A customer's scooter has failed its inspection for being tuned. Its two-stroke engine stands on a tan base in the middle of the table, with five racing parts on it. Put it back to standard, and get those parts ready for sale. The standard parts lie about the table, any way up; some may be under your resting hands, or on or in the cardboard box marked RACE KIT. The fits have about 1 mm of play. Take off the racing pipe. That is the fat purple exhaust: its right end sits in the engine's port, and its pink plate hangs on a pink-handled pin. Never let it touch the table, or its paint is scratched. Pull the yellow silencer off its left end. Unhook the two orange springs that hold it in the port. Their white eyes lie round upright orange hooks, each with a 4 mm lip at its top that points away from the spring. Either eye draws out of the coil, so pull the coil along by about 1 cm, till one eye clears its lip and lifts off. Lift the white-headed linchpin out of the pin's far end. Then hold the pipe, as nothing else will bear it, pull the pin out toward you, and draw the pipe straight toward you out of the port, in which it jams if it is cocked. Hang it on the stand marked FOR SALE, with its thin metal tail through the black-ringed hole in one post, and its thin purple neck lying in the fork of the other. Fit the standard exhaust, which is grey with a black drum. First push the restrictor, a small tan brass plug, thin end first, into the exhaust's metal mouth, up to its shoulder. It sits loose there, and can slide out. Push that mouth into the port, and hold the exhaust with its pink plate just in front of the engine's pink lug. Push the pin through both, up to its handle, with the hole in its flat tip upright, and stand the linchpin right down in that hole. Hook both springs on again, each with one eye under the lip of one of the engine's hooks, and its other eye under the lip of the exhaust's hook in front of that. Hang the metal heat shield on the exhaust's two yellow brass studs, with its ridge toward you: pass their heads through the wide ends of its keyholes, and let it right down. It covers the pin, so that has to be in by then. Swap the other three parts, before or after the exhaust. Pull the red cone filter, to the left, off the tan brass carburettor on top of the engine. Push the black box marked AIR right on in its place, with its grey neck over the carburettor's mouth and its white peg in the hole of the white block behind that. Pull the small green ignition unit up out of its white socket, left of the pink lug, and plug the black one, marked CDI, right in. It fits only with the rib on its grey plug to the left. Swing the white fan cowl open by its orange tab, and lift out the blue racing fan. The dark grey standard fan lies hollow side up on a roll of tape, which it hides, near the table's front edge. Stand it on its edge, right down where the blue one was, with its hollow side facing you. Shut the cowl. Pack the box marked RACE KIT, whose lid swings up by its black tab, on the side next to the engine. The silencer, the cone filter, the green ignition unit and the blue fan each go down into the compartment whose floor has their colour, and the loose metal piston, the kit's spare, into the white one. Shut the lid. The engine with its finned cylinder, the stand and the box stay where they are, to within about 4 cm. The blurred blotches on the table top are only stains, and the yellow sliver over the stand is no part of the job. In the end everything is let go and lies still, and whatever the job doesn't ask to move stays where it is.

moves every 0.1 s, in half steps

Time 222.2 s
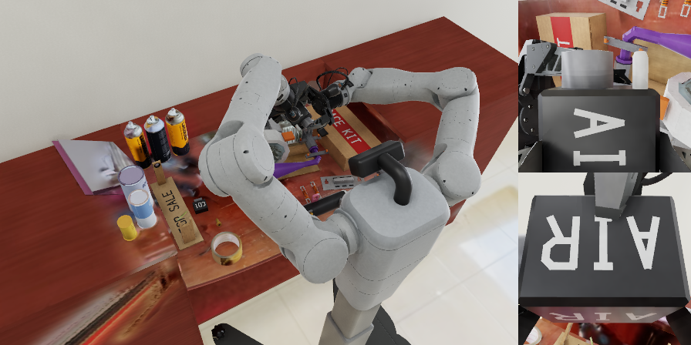C549 R518715488420498440445463575078e631689484 L522710487539581545422554469060e483645381

R496500496502500500460
R496500498502500500460
R498498498500500500460
R498498498500500500460
R498498498500500500460
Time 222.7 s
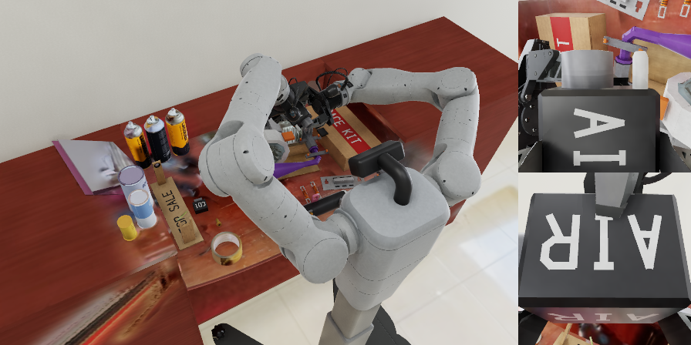C549 R518715488420498441445463575066e631689484 L521710487539581545422554469060e483645381

hold
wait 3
L500500500500500500514
L500500500500500500512
L500500500500500500510
hold
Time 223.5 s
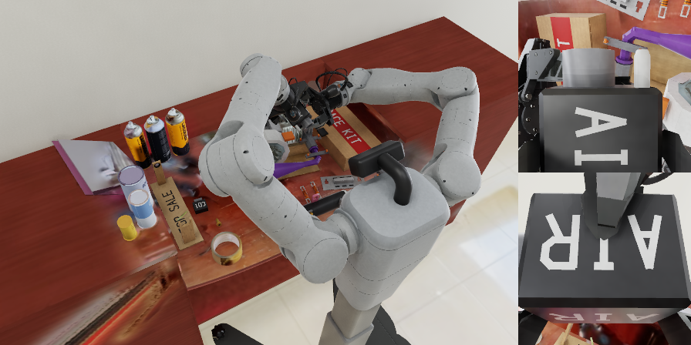C549 R518715487420498440445463575066e631689484 L522710487539581545422554469070e483645380

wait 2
L485468481
L468434464
L472424474
L483436489
L494468498e492504496
